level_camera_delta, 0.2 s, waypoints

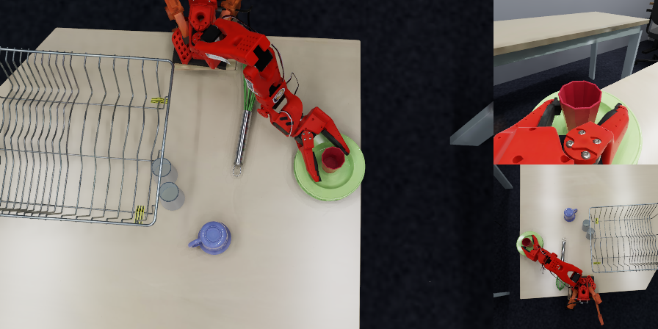R 165 1208 275, 78 22 -59, -61 1 -79, 54. Camera 1262, 1 98 22, 100 -1 0

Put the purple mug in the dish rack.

R494477498502499501499
